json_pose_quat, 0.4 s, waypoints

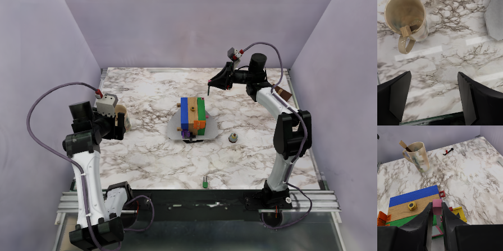R 450 -59 263, 14 99 -4, 97 -15 -19, 12. L 234 325 241, 73 -14 -66, -19 -98 -1, 67. Camera -162 46 951, 50 -1 -87, -1 -100 1
{"right": {"position": [0.450, -0.059, 0.263], "rotation": [0.500, -0.587, -0.419, -0.479], "gripper": 0.012}, "left": {"position": [0.234, 0.325, 0.241], "rotation": [0.036, 0.908, -0.089, 0.408], "gripper": 0.067}}

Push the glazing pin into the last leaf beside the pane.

{"right": {"position": [0.441, -0.038, 0.268], "rotation": [0.502, -0.498, -0.507, -0.493], "gripper": 0.000}, "left": {"position": [0.235, 0.325, 0.241], "rotation": [0.035, 0.908, -0.089, 0.409], "gripper": 0.068}}
